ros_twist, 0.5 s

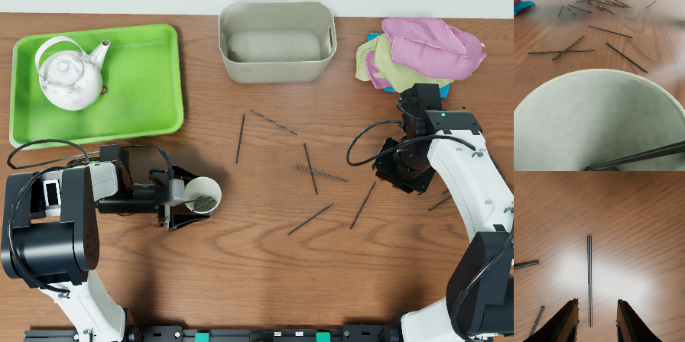R 309 -253 91, 2 0 -100, -52 -86 -1, 22. L 274 118 63, 6 -97 -23, -100 -6 0, 67. Camera 44 39 904, 33 -3 -94, -1 -100 3

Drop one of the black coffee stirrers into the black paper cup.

right_twist: {linear: {x: -0.001, y: 0.002, z: -0.002}, angular: {x: 0.00, y: 0.00, z: 0.00}}
right_gripper: {position: 0.023}
left_twist: {linear: {x: 0.000, y: 0.000, z: 0.000}, angular: {x: 0.00, y: 0.00, z: 0.00}}
left_gripper: {position: 0.065}
